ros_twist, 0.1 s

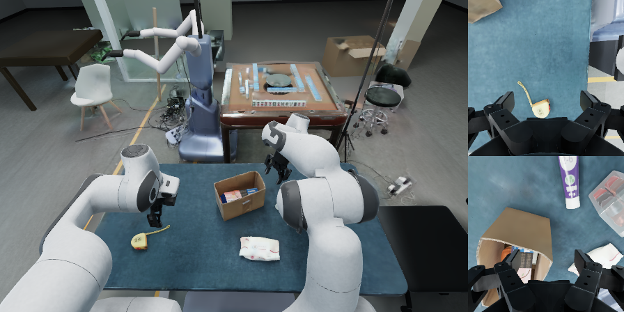R 599 -184 206, -19 28 -94, -80 -60 -2, 69. L 330 255 324, 0 3 -100, -100 2 0, 85. Camera -108 -36 1072, 70 3 -71, 2 -100 -3

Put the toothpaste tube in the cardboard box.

right_twist: {linear: {x: 0.019, y: -0.154, z: -0.198}, angular: {x: -0.43, y: -0.42, z: 0.44}}
right_gripper: {position: 0.069}
left_twist: {linear: {x: 0.000, y: 0.000, z: 0.000}, angular: {x: 0.00, y: 0.00, z: 0.00}}
left_gripper: {position: 0.085}
